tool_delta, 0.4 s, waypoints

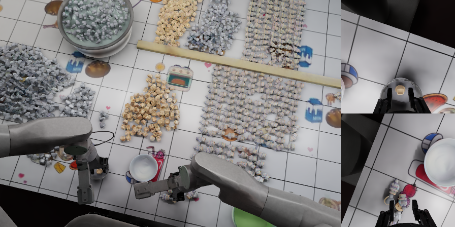R 5 1049 83, -27 96 -6, -21 1 98, 34. L -243 1071 148, 3 98 -21, -99 0 -13, 32. Camera 1104, 0 95 31, 100 0 0

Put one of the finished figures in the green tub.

R519483520500498495499 L500500500500500500500
